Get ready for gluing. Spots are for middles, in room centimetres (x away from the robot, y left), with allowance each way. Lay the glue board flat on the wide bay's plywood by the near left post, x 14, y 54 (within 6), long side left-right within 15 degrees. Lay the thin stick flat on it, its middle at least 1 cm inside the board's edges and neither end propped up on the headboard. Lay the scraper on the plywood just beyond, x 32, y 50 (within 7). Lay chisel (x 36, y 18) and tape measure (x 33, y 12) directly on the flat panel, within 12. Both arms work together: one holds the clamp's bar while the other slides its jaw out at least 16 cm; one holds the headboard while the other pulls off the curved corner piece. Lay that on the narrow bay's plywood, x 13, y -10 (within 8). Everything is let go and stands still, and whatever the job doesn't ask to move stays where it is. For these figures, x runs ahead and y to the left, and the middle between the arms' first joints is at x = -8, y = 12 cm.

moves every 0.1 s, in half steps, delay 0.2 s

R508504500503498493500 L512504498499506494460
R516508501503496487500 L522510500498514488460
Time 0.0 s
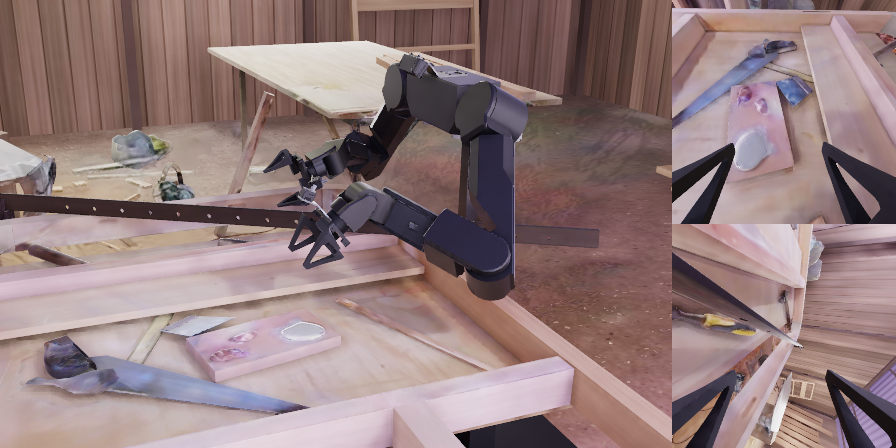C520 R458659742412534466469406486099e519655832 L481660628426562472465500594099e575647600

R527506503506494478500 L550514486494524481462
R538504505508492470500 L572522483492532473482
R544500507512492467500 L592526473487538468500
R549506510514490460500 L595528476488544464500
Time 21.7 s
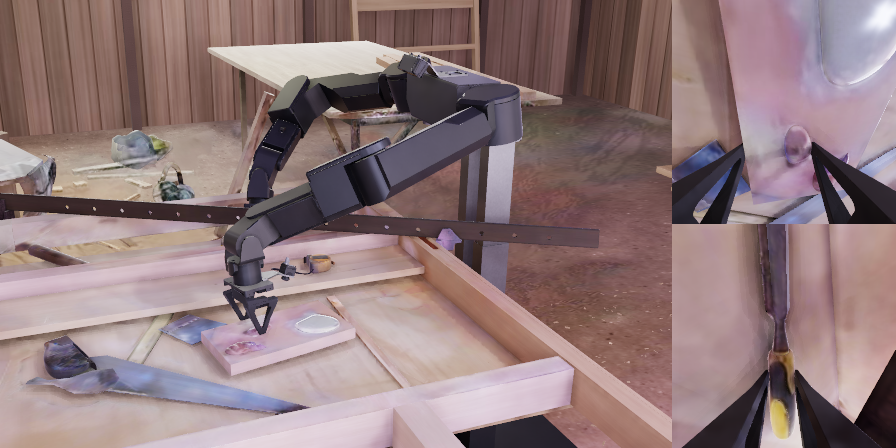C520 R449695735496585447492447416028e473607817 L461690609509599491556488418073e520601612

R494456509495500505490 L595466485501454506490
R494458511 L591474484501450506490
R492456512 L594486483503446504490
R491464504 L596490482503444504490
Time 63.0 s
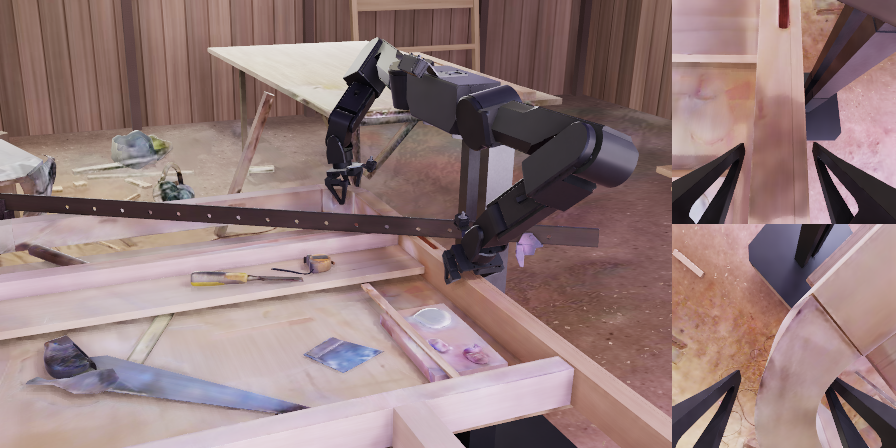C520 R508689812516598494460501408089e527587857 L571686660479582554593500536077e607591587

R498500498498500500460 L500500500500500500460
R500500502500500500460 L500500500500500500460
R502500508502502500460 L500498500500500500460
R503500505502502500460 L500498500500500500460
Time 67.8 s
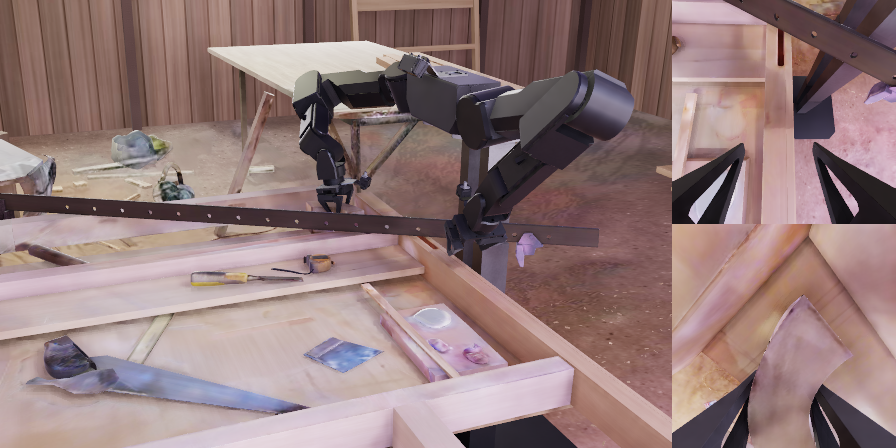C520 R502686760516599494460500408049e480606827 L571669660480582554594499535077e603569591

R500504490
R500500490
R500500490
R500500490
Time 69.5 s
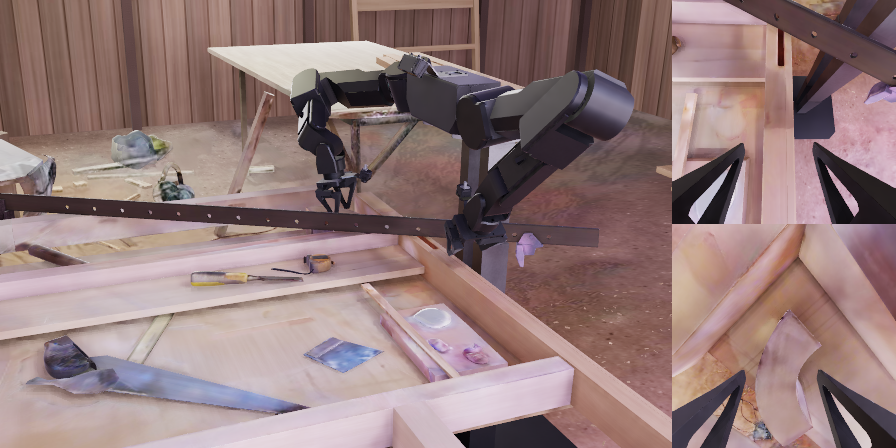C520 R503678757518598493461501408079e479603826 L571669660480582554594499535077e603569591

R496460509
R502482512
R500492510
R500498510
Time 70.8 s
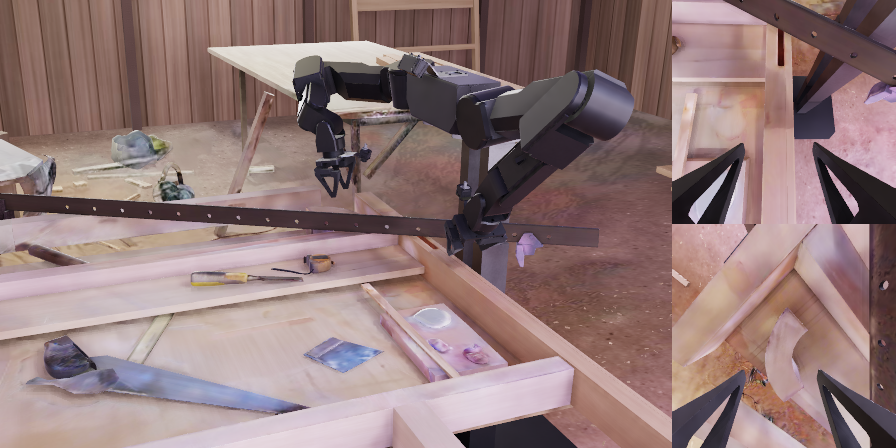C520 R502666758516598493461500408079e481594828 L571669660480582554594499535077e603569591

hold
hold
hold
hold
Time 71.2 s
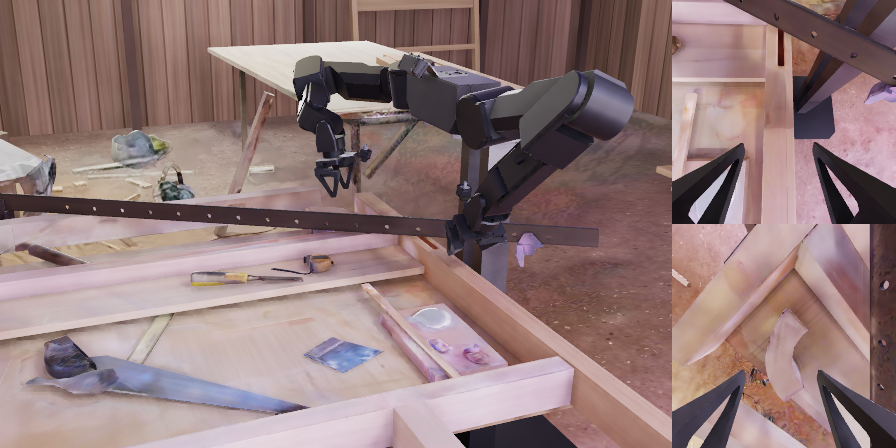C520 R502666758516598493461500408079e481594828 L571669660480582554594499535077e603569591

hold
hold
hold
hold
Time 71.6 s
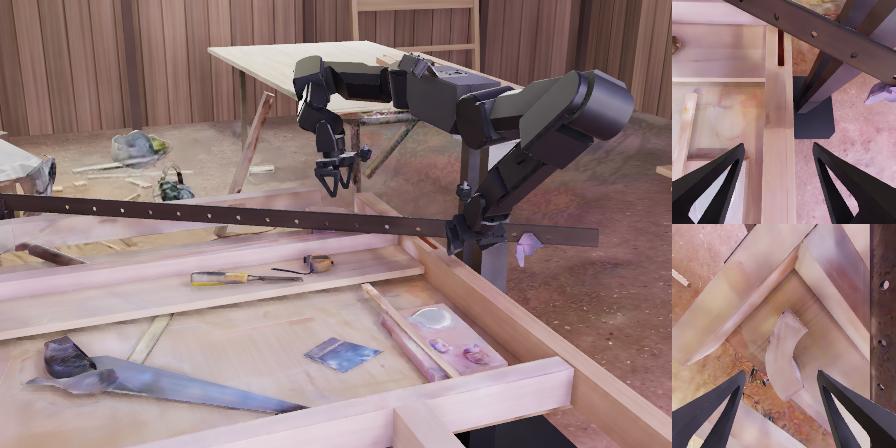C520 R502666758516598493461500408079e481594828 L571669660480582554594499535077e603569591

done
